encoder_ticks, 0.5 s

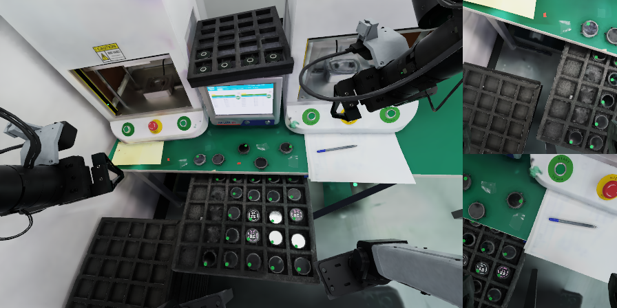R joints -13 78 97 -85 -7 -12, 273 -273 309, 42 2 -91, 2 -100 -1, 98. L joints 12 78 98 -83 6 12, 280 270 314, 46 -2 -89, -3 -100 0, 98. Camera 59 -1 607, 54 -1 -84, -25 -96 -15
1901,2937,3156,1081,1973,1908,98,2183,2932,3158,1101,2120,2185,98

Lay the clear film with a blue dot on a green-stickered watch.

1901,2937,3156,1081,1973,1908,98,2091,3023,3096,1230,2066,2083,84
